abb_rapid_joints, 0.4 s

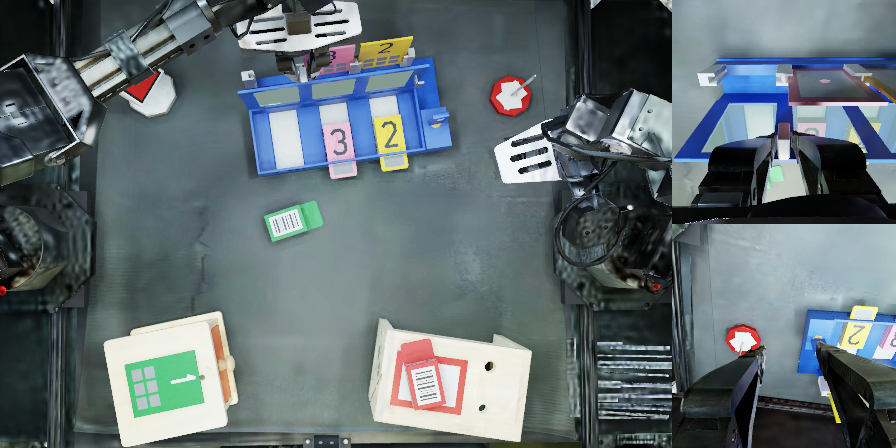R joints -28 -23 29 -1 82 -131, 117 -257 201, 3 0 -100, -25 97 -1, 39. L joints 33 36 -35 -7 92 -66, 244 31 136, -15 -1 -99, 14 -99 -1, 10. Camera -1 1 853, 5 -2 -100, 0 -100 2
T_ROB_R: MoveAbsJ [-27.9,-23.5,29.3,-1.2,82.2,-131.2], vmax, fine, tool0;
T_ROB_R: g_MoveTo 39.1;
T_ROB_L: MoveAbsJ [33.4,35.6,-35.4,-7.4,92.4,-65.9], vmax, fine, tool0;
T_ROB_L: g_MoveTo 10.0;

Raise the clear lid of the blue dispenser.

T_ROB_R: g_MoveTo 40.1;
T_ROB_L: MoveAbsJ [36.6,39.2,-40.5,-11.9,95.8,-63.3], vmax, fine, tool0;
T_ROB_L: g_MoveTo 6.0;
